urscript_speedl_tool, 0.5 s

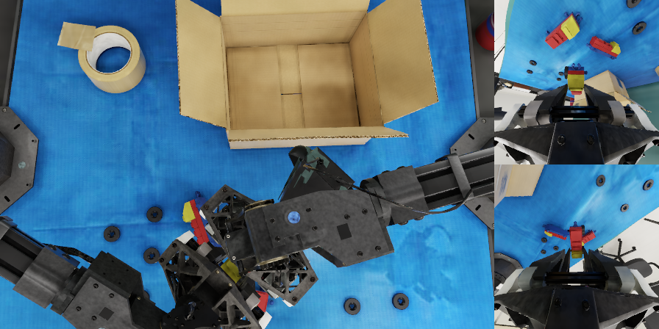R 22 593 14, -2 100 -4, 70 -2 -71, 49. L 1 630 -6, 36 87 35, -70 1 71, 31. Camera 789, 2 98 21, 100 -2 0

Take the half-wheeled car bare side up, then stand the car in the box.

speedl(in_tool([-0.001, -0.001, 0.000, 0.00, 0.00, 0.00]), a=5) # right
rq_move(31) # right
speedl(in_tool([0.001, 0.000, 0.000, 0.00, 0.00, 0.00]), a=5) # left
rq_move(178) # left
